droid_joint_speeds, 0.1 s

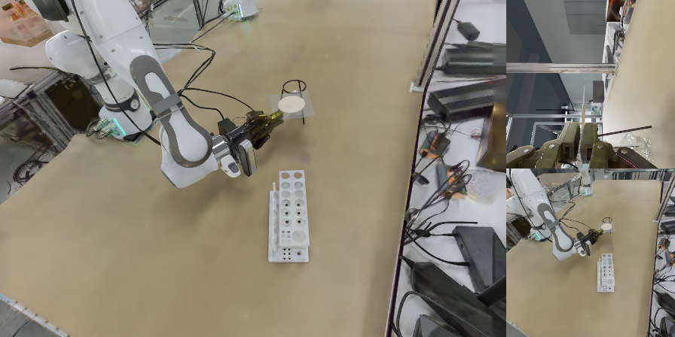R joints -26 34 3 -124 96 94 -68, 602 41 146, 52 86 0, 0 1 -100, 2. Camera 884 -595 724, -35 56 -75, 90 41 -12

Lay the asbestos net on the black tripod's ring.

[0.13, -0.11, 0.13, -0.23, 0.18, 0.10, -0.13, 1.00]
